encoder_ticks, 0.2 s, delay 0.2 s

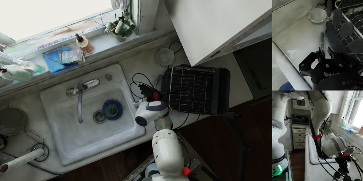R joints -31 17 -8 -131 -106 165 -50, 459 -369 56, 27 -59 -76, -91 -41 0, 36. Camera 438 -192 1151, 9 -8 -99, -64 -77 0
1691,2237,1957,553,842,3924,1484,36

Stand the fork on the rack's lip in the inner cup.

1685,2273,1961,581,832,3919,1506,36
